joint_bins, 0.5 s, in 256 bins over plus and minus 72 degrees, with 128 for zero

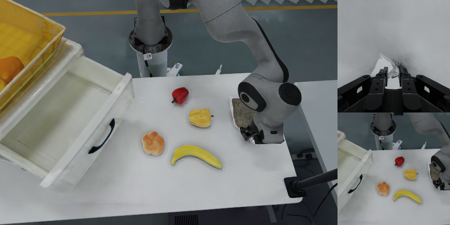R joints 24 54 10 -77 -11 131 -5, 628 379 21, 0 -1 -100, -6 -100 1, 18. Camera 931 7 862, -47 5 -88, 9 100 1

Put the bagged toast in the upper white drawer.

127 115 128 120 131 123 138 0
